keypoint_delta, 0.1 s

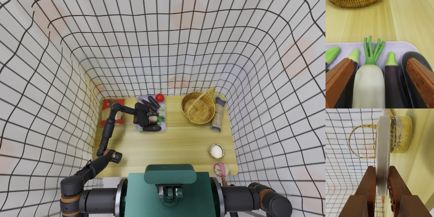R 358 1081 20, -16 3 99, 1 100 -3, 9. L -71 1072 409, 77 64 -1, -1 0 -100, 49. Camera 1155, -1 91 41, 100 1 0

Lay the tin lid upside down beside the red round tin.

R500500500500505500500495500 L468500511495506509492506500
